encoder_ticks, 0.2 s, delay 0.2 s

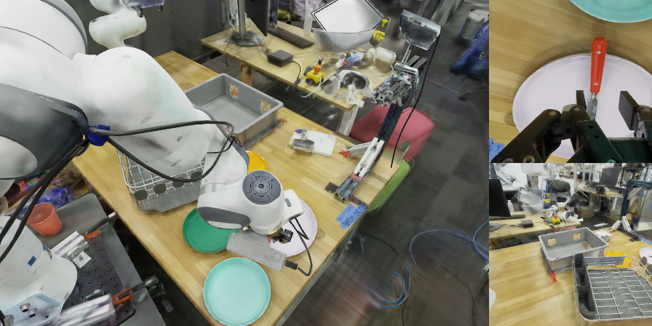R joints -48 34 22 -130 15 171 -72, 520 -217 91, 24 14 -96, -45 90 1, 40. Camera 200 -510 822, 44 55 -71, 78 -62 0
1506,2436,2298,574,2217,3990,1225,40

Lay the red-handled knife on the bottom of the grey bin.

1500,2454,2300,564,2207,4014,1201,40
